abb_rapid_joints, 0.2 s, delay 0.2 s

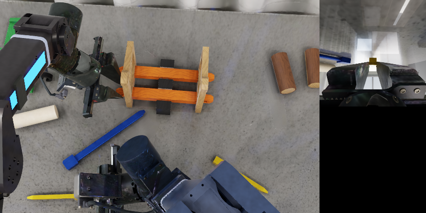R joints 42 141 64 31 -41 -35, 276 148 22, -5 82 -56, -100 -6 0, 14. L joints -7 159 125 -55 33 -93, 493 93 41, -5 -56 -82, -100 7 1, 30. Camera 163 2 834, 35 1 -94, 2 -100 0
T_ROB_R: MoveAbsJ [42.4,141.4,63.9,31.5,-41.1,-34.7], vmax, fine, tool0;
T_ROB_R: g_MoveTo 14.0;
T_ROB_L: MoveAbsJ [-6.5,159.2,124.8,-55.2,33.3,-92.9], vmax, fine, tool0;
T_ROB_L: g_MoveTo 29.7;

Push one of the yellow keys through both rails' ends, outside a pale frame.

T_ROB_R: MoveAbsJ [42.0,132.1,43.9,50.0,-30.6,-22.4], vmax, fine, tool0;
T_ROB_R: g_MoveTo 0.0;
T_ROB_L: g_MoveTo 29.5;
